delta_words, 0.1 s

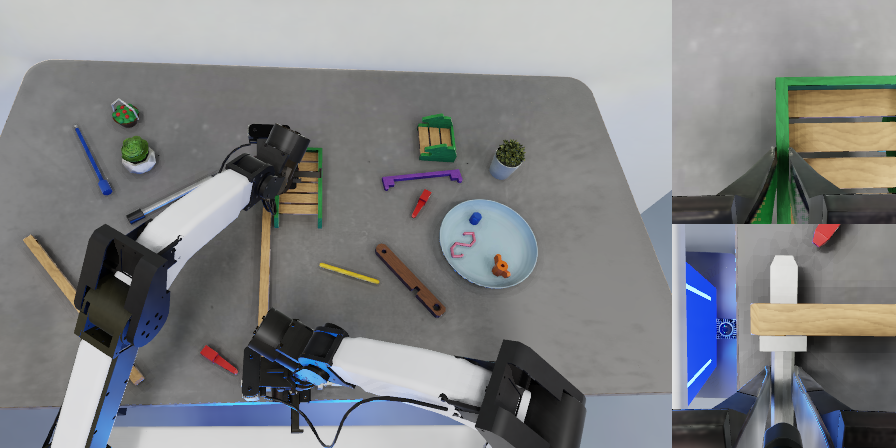R -23 827 147, -25 97 -1, -4 0 100, 13. L -56 771 535, 0 77 64, 100 -2 2, 8. Camera 842, 7 88 48, 100 -8 0

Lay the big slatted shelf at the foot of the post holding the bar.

R right 0 close 13 L left 3 down 9 away 3 tipaway 1 ccw 1 close 8
